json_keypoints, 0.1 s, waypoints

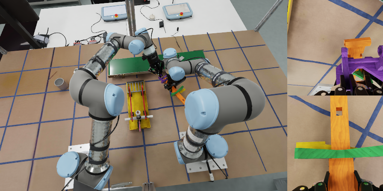R 430 -261 67, -25 -14 -96, -49 87 0, 38. L 504 -173 158, -51 -35 -79, 49 -87 8, 10. Camera -36 -11 1019, 42 -3 -91, -11 -99 -2
{"right": {"points": [460.1, -244.4, 182.3, 444.2, -286.6, 67.3, 415.8, -235.7, 67.3]}, "left": {"points": [565.1, -130.8, 252.1, 511.8, -186.3, 158.8, 496.9, -159.9, 156.5]}}

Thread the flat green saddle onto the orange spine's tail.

{"right": {"points": [459.7, -244.2, 182.4, 435.0, -269.9, 67.3, 425.3, -252.5, 67.3]}, "left": {"points": [562.7, -130.8, 250.5, 507.2, -181.6, 156.4, 497.5, -164.2, 154.9]}}
